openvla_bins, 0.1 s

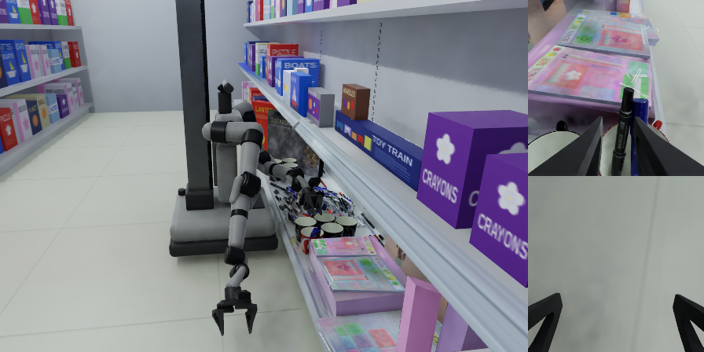R -88 492 1266, 12 87 -49, -92 -8 -38, 89. L 215 147 1597, 20 60 -77, -97 5 -22, 25. Base. Camera 850, 0 -94 -34

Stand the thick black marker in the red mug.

128 128 128 128 128 128 253 125 124 136 128 129 128 73 128 128 128
